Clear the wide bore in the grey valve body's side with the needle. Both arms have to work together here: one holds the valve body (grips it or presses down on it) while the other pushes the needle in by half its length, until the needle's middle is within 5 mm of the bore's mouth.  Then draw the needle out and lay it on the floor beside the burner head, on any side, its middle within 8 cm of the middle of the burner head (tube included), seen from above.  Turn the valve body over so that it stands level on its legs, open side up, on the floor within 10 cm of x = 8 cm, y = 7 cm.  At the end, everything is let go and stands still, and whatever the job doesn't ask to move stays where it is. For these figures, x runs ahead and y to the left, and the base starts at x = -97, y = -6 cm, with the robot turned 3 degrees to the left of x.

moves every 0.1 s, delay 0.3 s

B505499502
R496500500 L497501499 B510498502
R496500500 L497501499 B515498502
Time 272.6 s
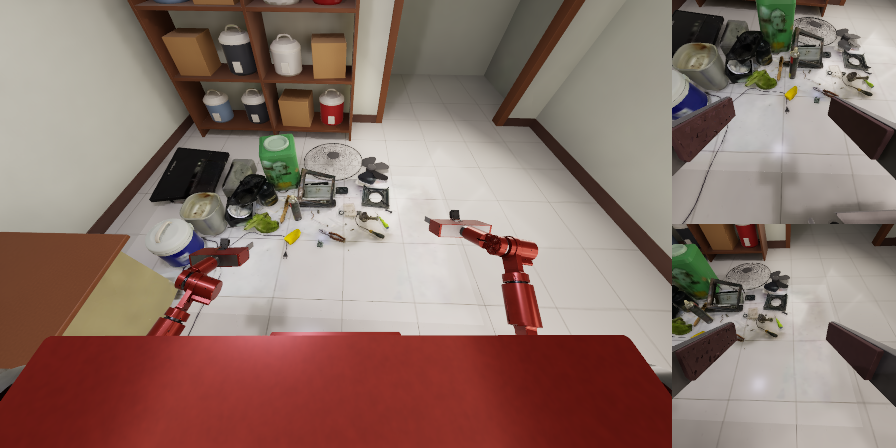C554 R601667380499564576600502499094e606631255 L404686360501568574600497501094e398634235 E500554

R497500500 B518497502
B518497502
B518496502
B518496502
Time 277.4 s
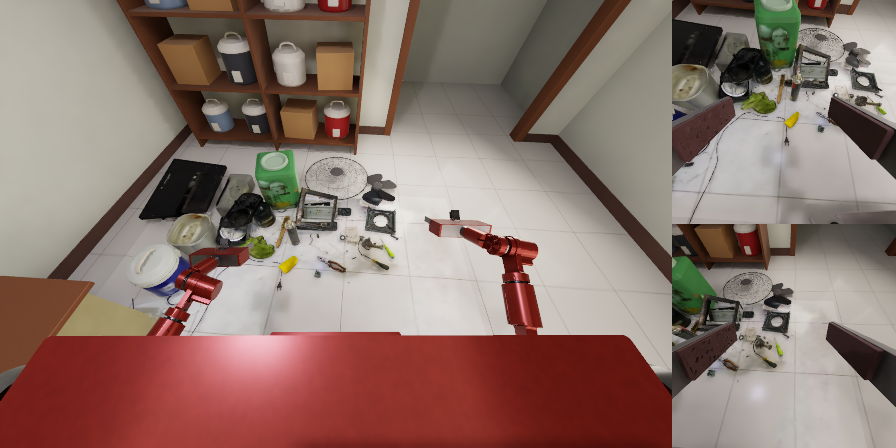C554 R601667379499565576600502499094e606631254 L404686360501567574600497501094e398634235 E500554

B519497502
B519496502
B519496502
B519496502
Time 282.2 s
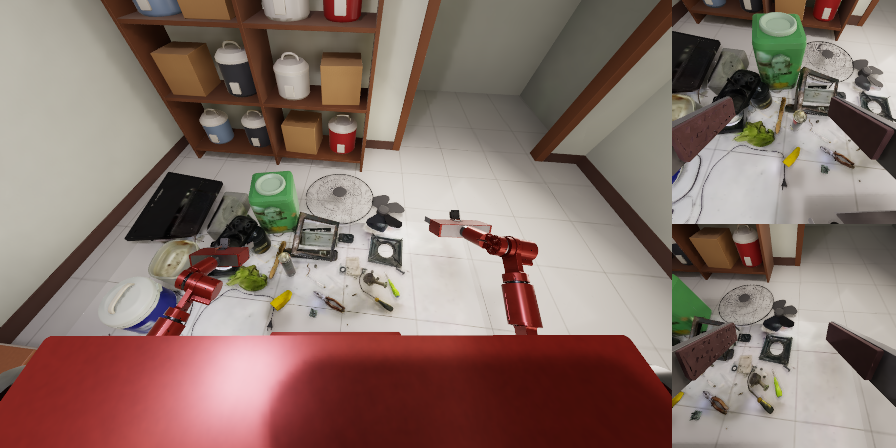C554 R601667379499565576600502499094e606631254 L404686360501567574600497501094e398634235 E500554

B518497502
B519496502
B519496502
B519496502
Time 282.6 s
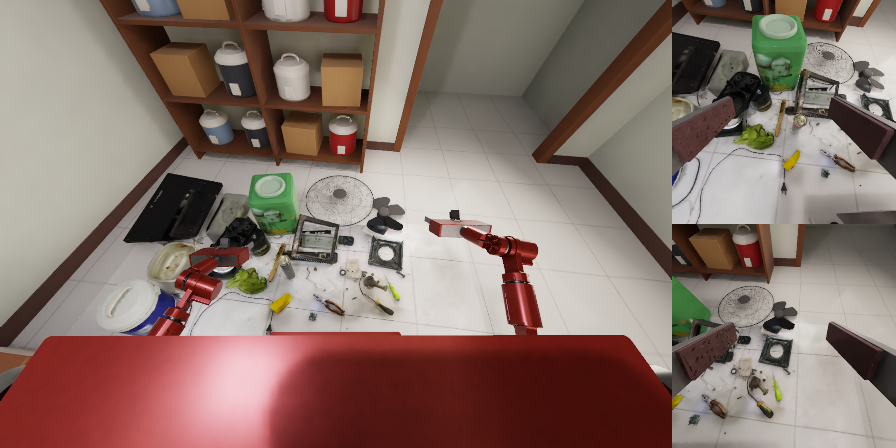C554 R601667379499565576600502499094e606631254 L404686360501567574600497501094e399634235 E500554

B519496502
B513497501
B508498501
hold
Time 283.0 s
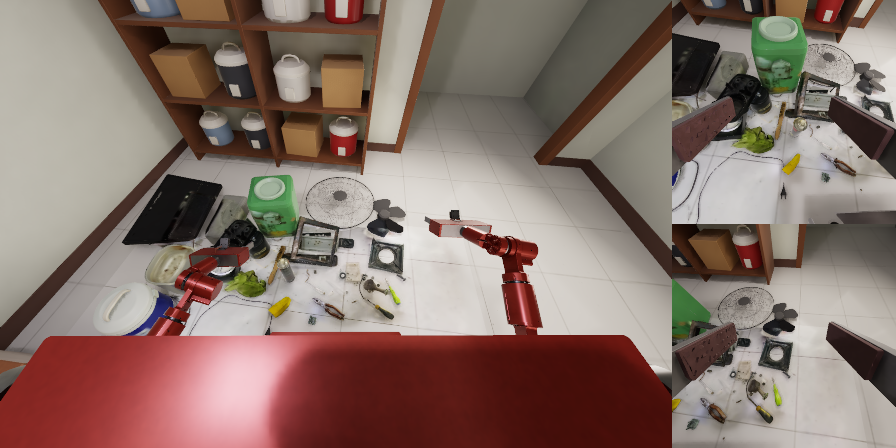C554 R601667379499565576600502499094e606631254 L404686360501567574600497501094e398634234 E500554

hold
hold
hold
L504499501500500499500e501500502
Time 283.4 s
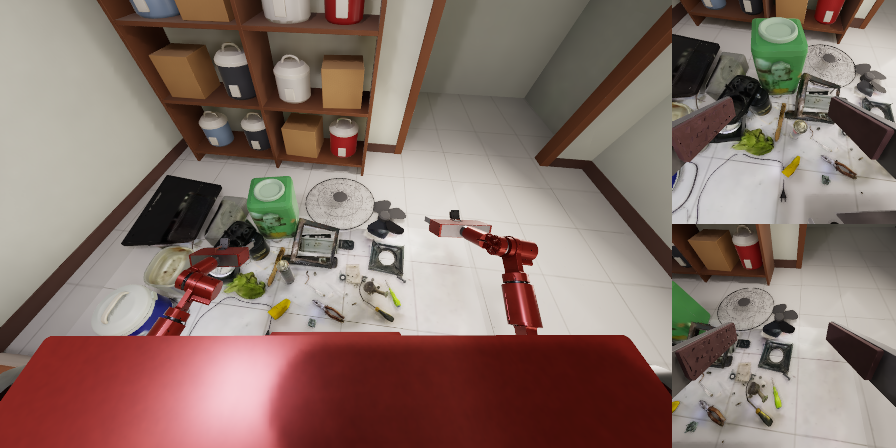C554 R601667379499565576600502499094e606631254 L404686360501567574600497501094e399634235 E500554

L513499502498500497500e502500506
L525497503496500494500e503500513
L539494504494501491500e505499519
L551492503492502488500e507499524
L560488500490503487500e508497529
L567485495487504488500e509496533
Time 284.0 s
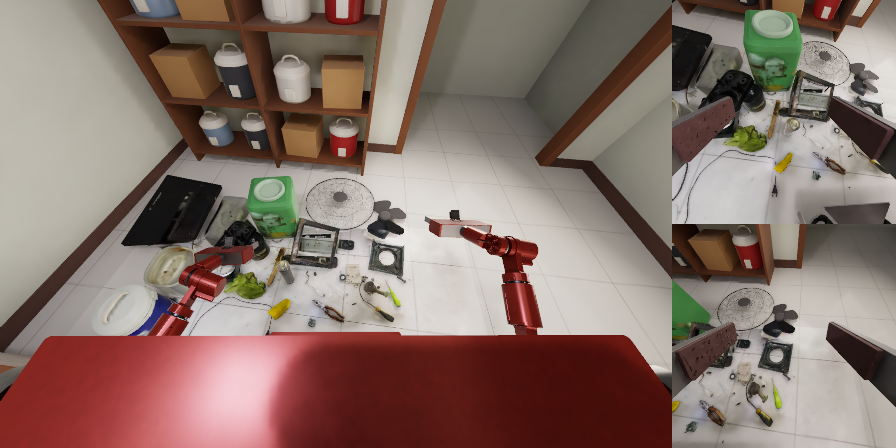C554 R601667379499565576600502499094e606631254 L414685360507572569599488502094e400633240 E500554

L571480489486506489500e510494536
L572475481485508491500e511491537
L569473472484510494500e511489538
L562471465484512497500e512487538
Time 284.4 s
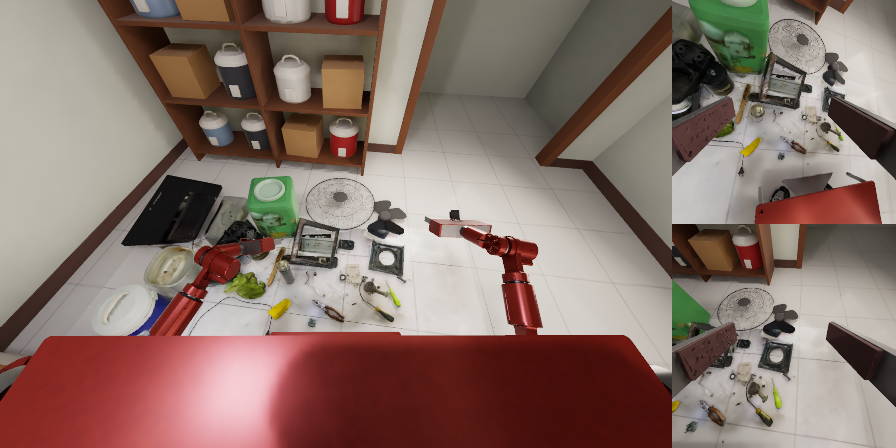C554 R601667379499565576600502499094e606631254 L441680358525580554595470500094e403632253 E500554

L552470459485513501500e512484537
L540470455486513504500e512482536
L526471454487514508500e512480535
L513473456489514512500e513479533
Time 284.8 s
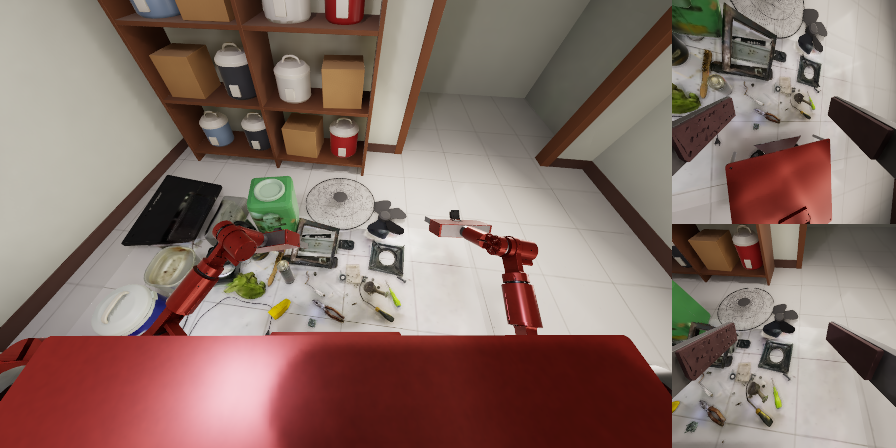C554 R601667379499565576600502499094e606631254 L468668343536589528593465493094e408626268 E500554

L501474461492512514500e512479530
L492476467494511514500e510480526
L486479473496510514500e509481522
L484481480498509514500e508483518
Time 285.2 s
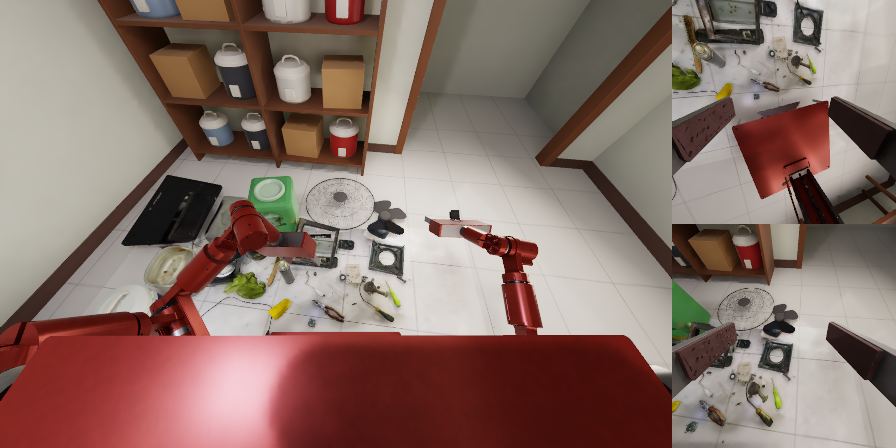C554 R601667379499565576600502499094e606631254 L475657324524597506595477480094e413618282 E500554

L485484486499507512500e508485515
L487488491500505509500e505489510
L492493496500503506500e503494506
L497497499e501497502
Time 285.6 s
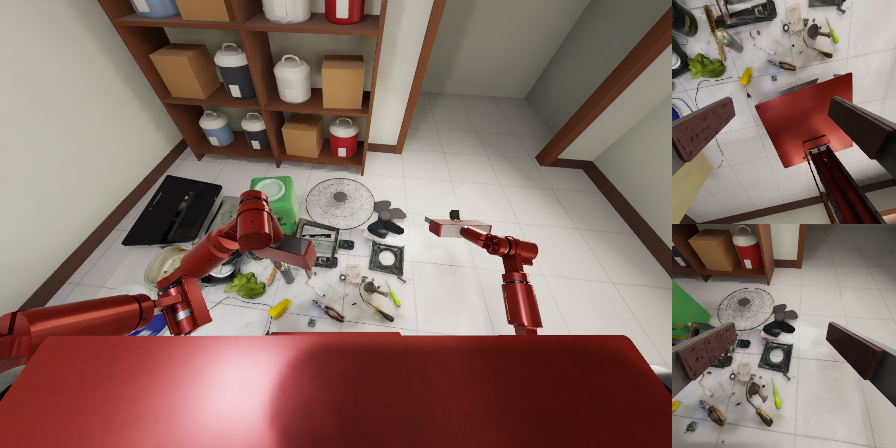C554 R601667379499565576600502499094e606631254 L468649314505600500595495468094e416612290 E500554

hold
hold
hold
hold
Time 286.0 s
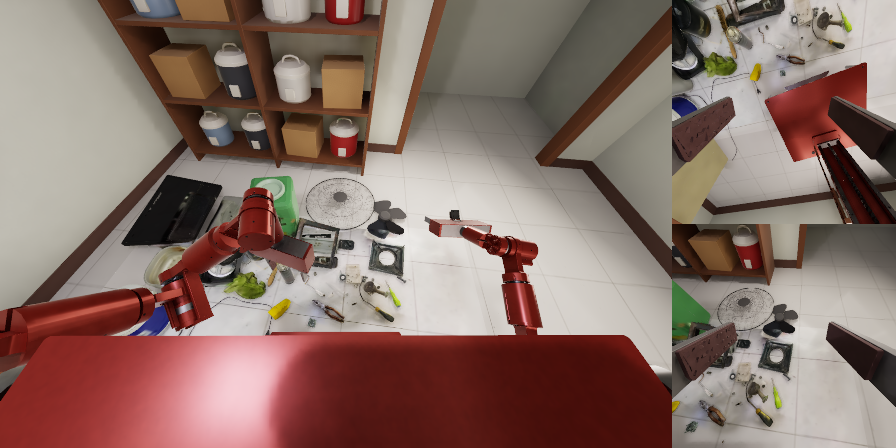C554 R601667379499565576600502499094e606631255 L467647313500600500594500466094e417610292 E500554

R490499500499497500500e500499503
R461497501497489500500e499497512
R426495499494478499500e497494523
R400492491491468497500e495490533
R390490477489461494500e495486540
R395491460489456491500e495482543
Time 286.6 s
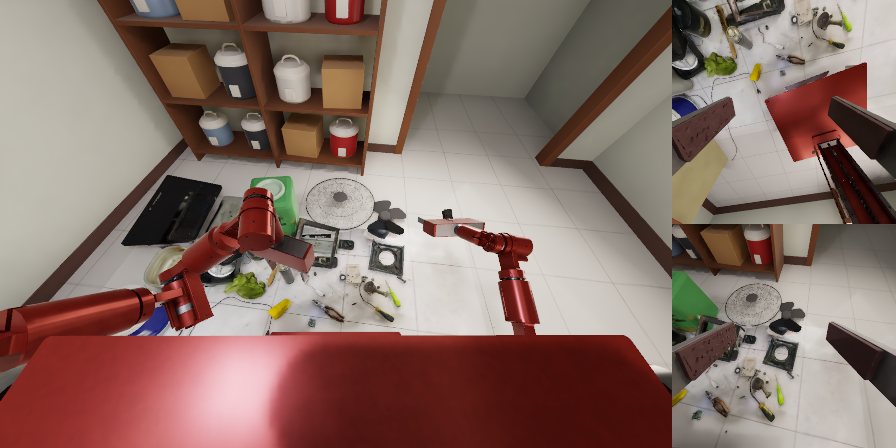C554 R584667379487568572599501516094e605629260 L467647313500600500594500466094e417610292 E500554

R413494446489453487500e496479543
R438497438489454484500e496477542
R463499439490459484500e497476537
R485499448491466485500e498478531
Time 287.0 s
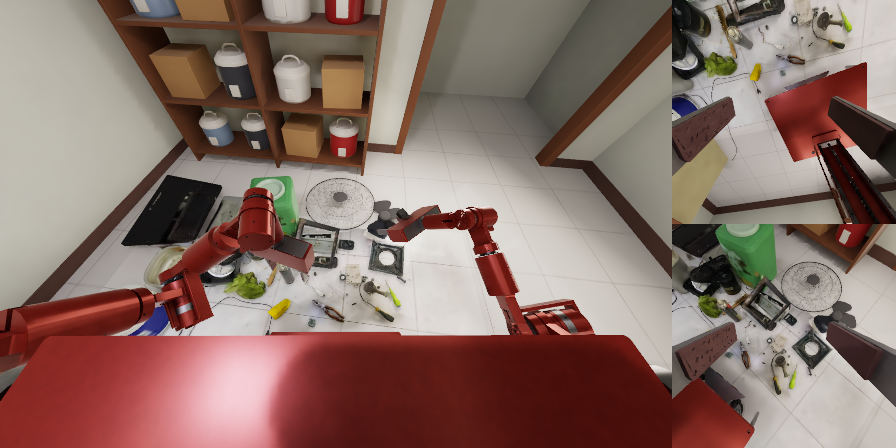C554 R541664362460583540569498573094e603623276 L467647313500600500594500466094e417610292 E500554

R498499461493474487500e498481524
R502499478496485492500e499488514
R502500493499495497500e500495505
hold
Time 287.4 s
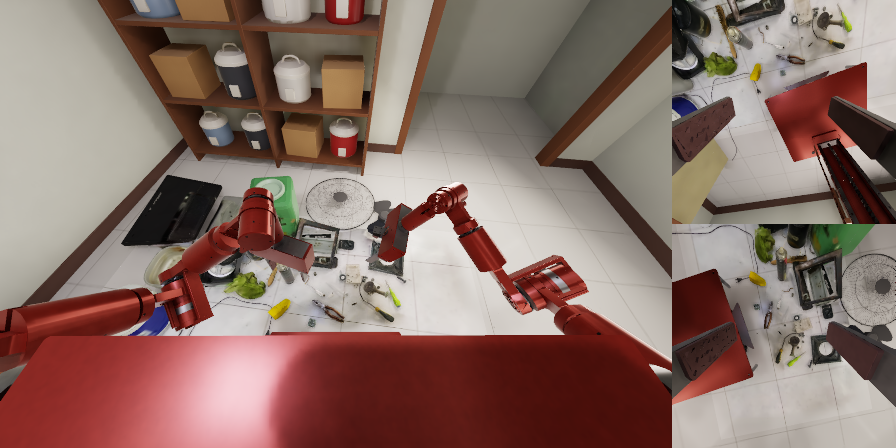C554 R532664340467594508523499597094e602615288 L467647313500600500594500466094e417610292 E500554

hold
hold
hold
R500506499e500506501 L500507500e499508499
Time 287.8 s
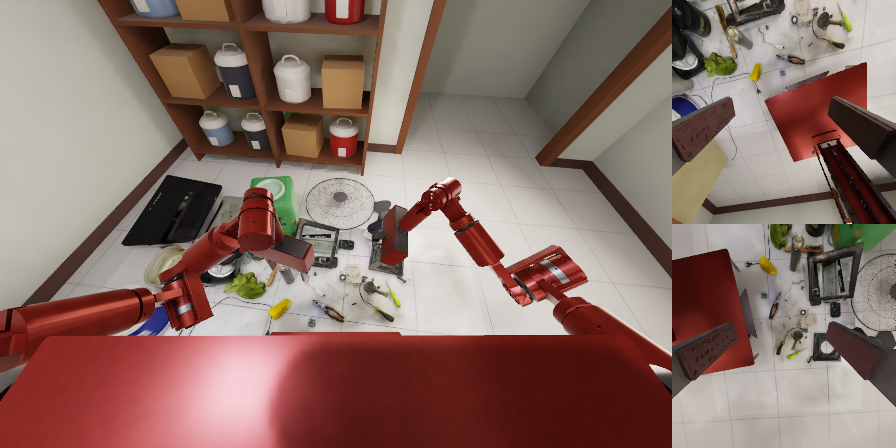C554 R532664338470595506518500598094e602614291 L467647313500600500594500466094e417611292 E500554

R500513500e500513501 L500514500e499515499
R500518500e499518500 L500518500e499519499
R500519500e499518500 L500518500e499519500
R500519500e500518501 L500518500e499519500
R500518500e500518501 L500518500e499519500
R500518500e499518500 L500518500e499519499
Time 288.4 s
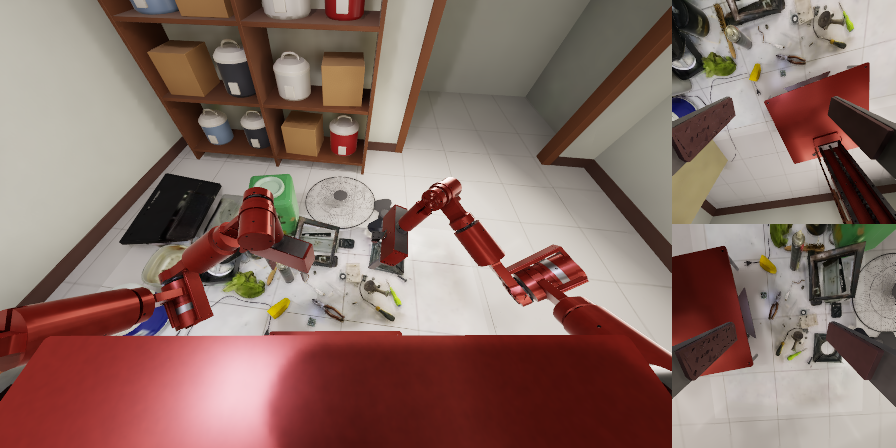C554 R532664338469595506518500598094e602613291 L467647313500600500594500466094e417609292 E500554

R500518500e499518500 L500518500e499519499
R500517500e500519502 L500518500e499520502
R500519501e500521503 L500519500e499521502
R500519500e500519501 L500518500e499520500
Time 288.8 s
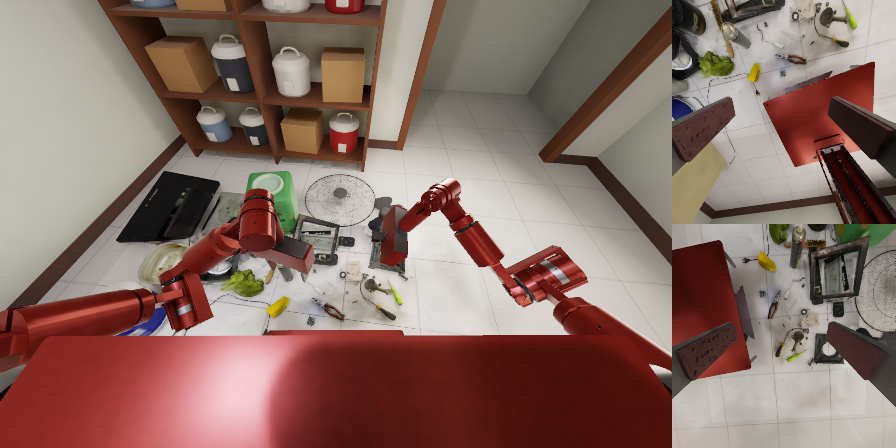C554 R532665338470595506518500598094e602614291 L467648313500600500594500466094e417610292 E500554

R500518500e500518500 L500518500e499519500
R500518500e500518501 L500518500e499519500
R500518500e500518500 L500518500e499519499
R501518500e499518500 L500518500e499519499
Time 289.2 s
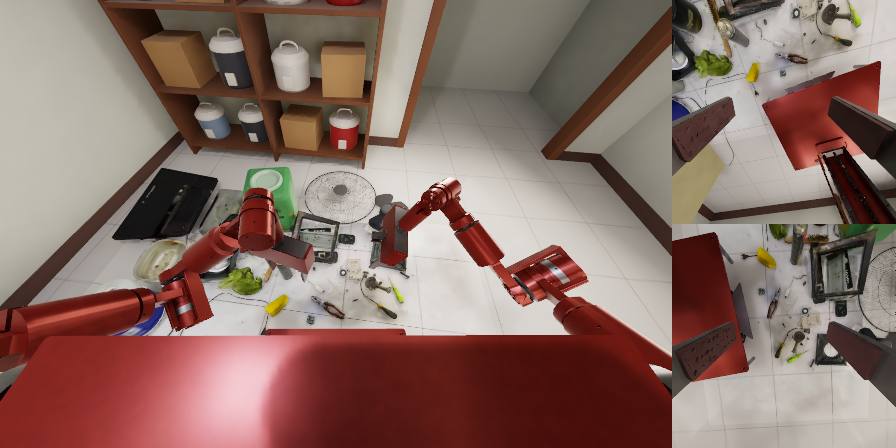C554 R532664338470595506518500598094e602612291 L467648313500600499594500466094e417609292 E500554

R500517500e500520502 L500518500e500520501
R500519500e500521502 L500519500e500522502
R500519500e500519501 L500518500e499520501
R500518500e500518501 L500518500e499519500
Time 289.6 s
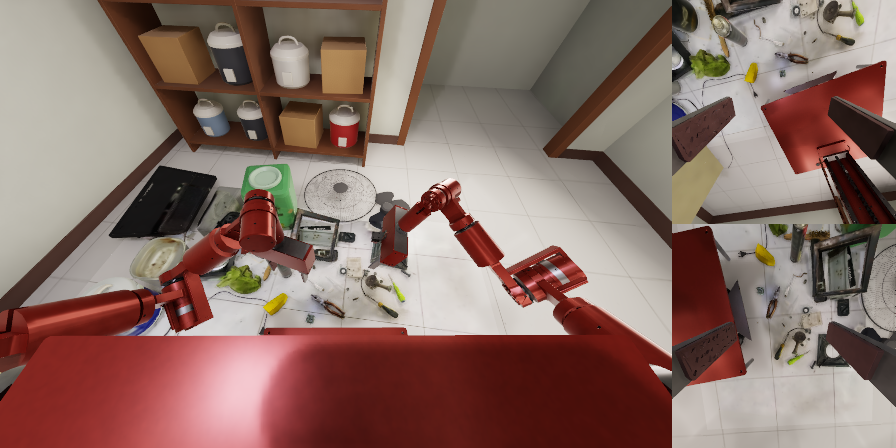C554 R532664338470595506518500598094e602612291 L467648313500600500594500466094e417610291 E500554

R500518500e499518501 L500518500e499519500
R500518500e499518500 L500518500e499519500
R500518500e499518500 L500518500e499519499
R500518500e500517501 L500518500e499519499
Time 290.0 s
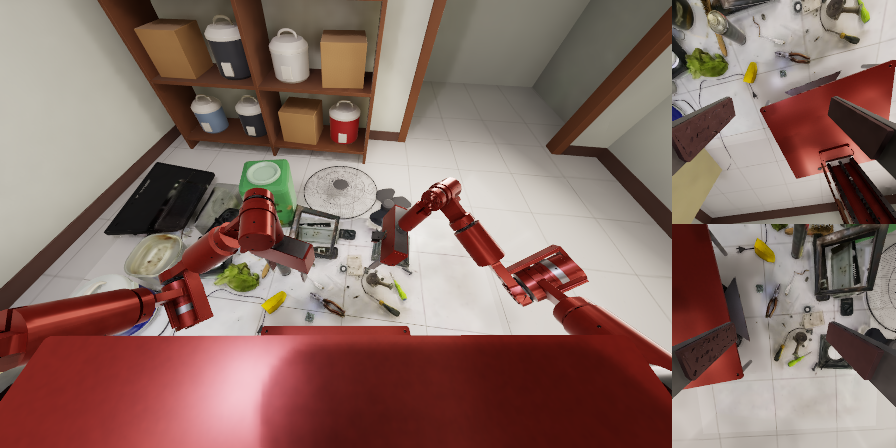C554 R532664338470595506518500598094e602612291 L467648313500600500594500466094e417609292 E500554

R500518500e500519503 L500518500e500520502
R500519500e500521502 L500519501e500521502
R500518500e499519501 L500518501e499520501
R500518500e499518501 L500518500e499519500
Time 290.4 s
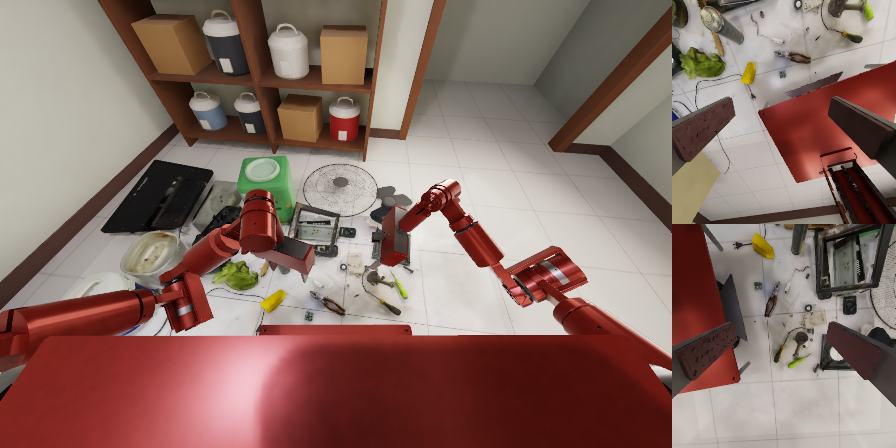C554 R532665338470595506518500598094e602613291 L467648313500600499594500466094e417610291 E500554

R501518500e500518501 L500518500e499519500
R500518500e500518501 L500518500e499519500
R500519500e499518500 L500518500e499519499
R500518500e499518500 L500518500e499519499
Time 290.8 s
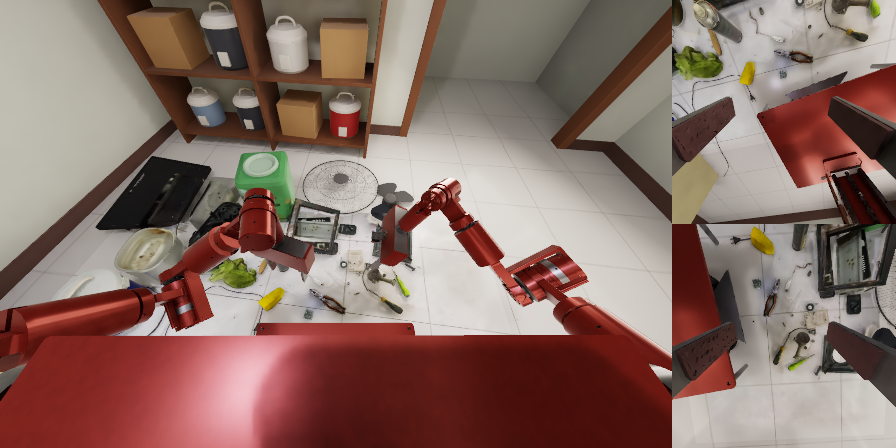C554 R532664338470595506517500598094e602612291 L467648313500600500594500466094e417609292 E500554

R500517500e500519502 L500518499e500520501
R500519500e500521503 L500519500e499522502
R500519500e500519501 L500518500e499520501
R501518500e500518500 L500518500e499519500
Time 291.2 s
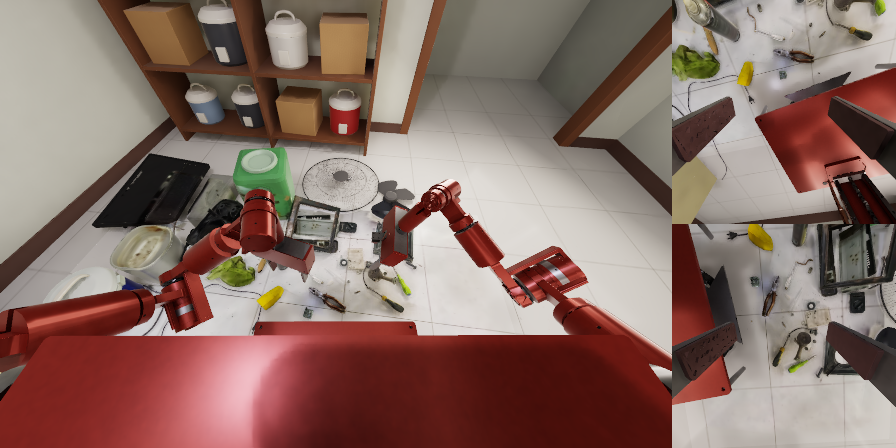C554 R532664338470595506518500598094e602613291 L467648313500600500594500466094e417609291 E500554

R500518500e499518500 L500518500e499519499
R500519500e499518500 L500518500e499519499
R500518500e500519503 L500517500e500520502
R500518500e500521503 L500519500e500522502
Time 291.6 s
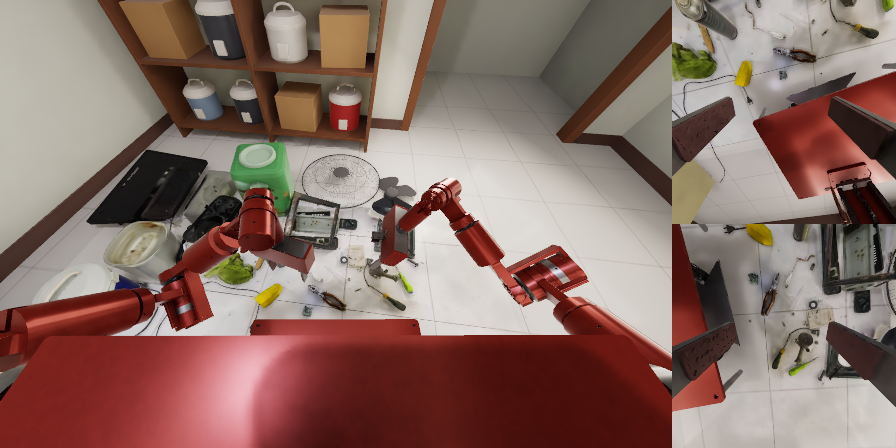C554 R532664338469595506518500598094e602614291 L467648313500600500594500466094e417610292 E500554

R500518500e499519501 L500519500e499520501
R500518500e499518501 L500518500e499519500
R500517500e500519503 L500517500e500520502
R500519500e500521503 L500519500e500522502
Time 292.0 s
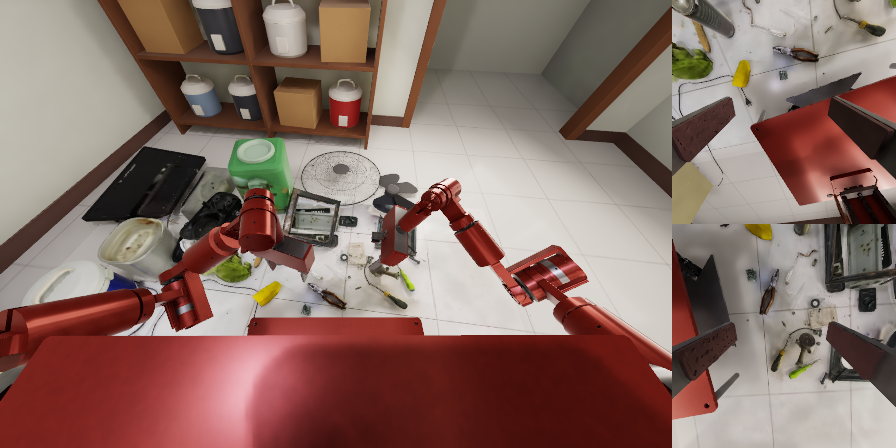C554 R532664338469595506518500598094e602614291 L467648313500600500594500466094e417610292 E500554

R500519500e500519501 L500518501e499520501
R500519500e499518500 L500518501e499519500
R500518500e499518500 L500518500e499519499
R500518500e499518501 L500518500e499519499
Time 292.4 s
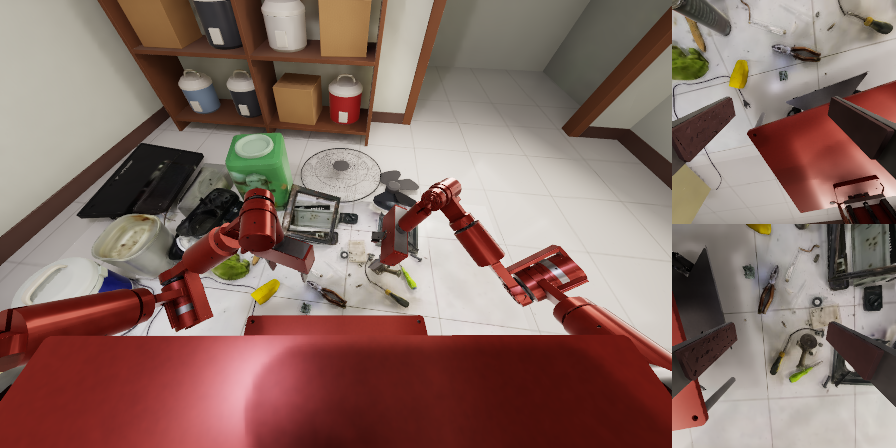C554 R532664338470595506517500598094e602613291 L467648313500600500594500466094e417610292 E500554

R500518500e500518501 L500518500e499519500
R500518500e500518501 L500518500e499519500
R501518500e499518500 L500518500e499519499
R501517500e500520502 L500517500e499520501
